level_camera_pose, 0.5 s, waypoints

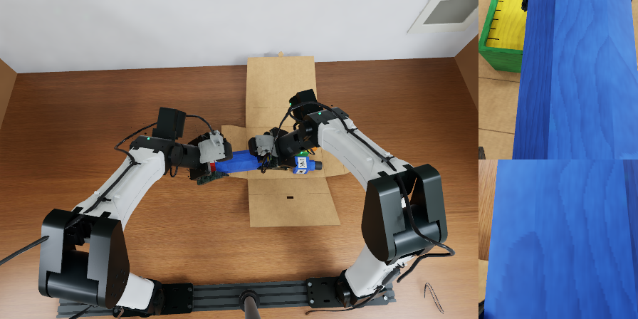R 52 692 278, -70 71 -7, -14 -4 99, 53. L -50 687 267, 71 69 14, 15 6 -99, 77. Camera 797, -1 93 37, 100 1 0
R513673319430571493486496599053 L487672317571569514515506401077

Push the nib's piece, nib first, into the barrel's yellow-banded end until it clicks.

R513673319430571493486496599012 L488672316571570513514504401078
